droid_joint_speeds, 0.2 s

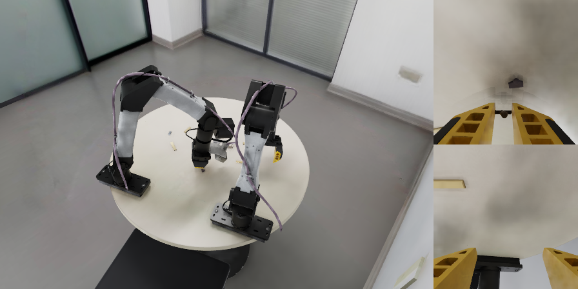R joints 3 108 74 -78 4 -9, 249 -230 75, -37 -9 -93, 23 -97 0, 67. L joints -54 109 67 -59 -1 10, 173 3 28, -9 15 -98, -90 -44 1, 16. Camera -507 -349 877, 66 27 -70, 38 -93 0

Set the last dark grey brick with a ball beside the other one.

[0.00, 0.00, 0.00, 0.00, 0.00, 0.00, 0.28, -0.01, 0.11, 0.01, -0.02, 0.00, 0.00, 0.87]
